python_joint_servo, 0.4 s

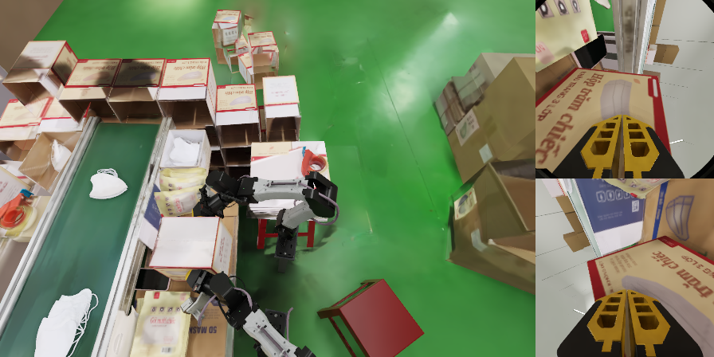R joints -3 64 40 -11 -31 86, 335 -131 196, 73 48 -49, -54 -2 -84, 0. L joints -34 54 20 16 -17 -101, 297 61 180, 92 -26 -29, 31 2 95, 0. Camera 10 219 1135, 9 -51 -86, -98 -18 0
right.servo_j([-0.060, 1.120, 0.697, -0.188, -0.545, 1.506])
right.gripper.move(0.000)
left.servo_j([-0.595, 0.949, 0.344, 0.288, -0.301, -1.770])
left.gripper.move(0.000)

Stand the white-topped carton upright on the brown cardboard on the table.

right.servo_j([-0.020, 1.267, 0.627, 0.027, -0.586, 1.545])
left.servo_j([-0.495, 1.052, 0.260, 0.498, -0.109, -1.721])
